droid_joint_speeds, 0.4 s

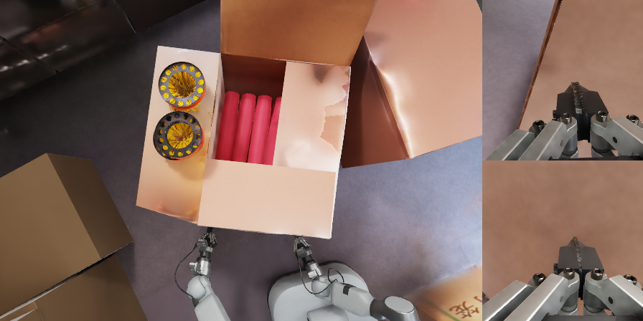R joints -48 91 -59 35 27 27 56, 422 63 393, 94 13 -31, 23 -92 32, 0. L joints 42 -52 2 -28 -59 -4 43, 558 455 458, 79 -34 -51, -16 -92 37, 0. Camera 723 268 1794, 8 -2 -100, -24 -97 0

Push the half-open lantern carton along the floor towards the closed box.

[0.00, 0.00, 0.00, 0.00, 0.00, 0.00, 0.00, 1.00, 0.00, 0.00, 0.00, 0.00, 0.00, 0.00, 0.00, 1.00]
